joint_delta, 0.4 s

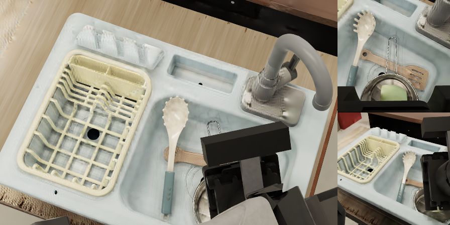R joints -50 84 46 -48 -35 -81, 195 -141 60, 48 31 -82, 54 -84 -1, 37. Camera 53 -97 767, 32 12 -94, 34 -94 0

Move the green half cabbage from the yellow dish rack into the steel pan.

R500498496500500500522
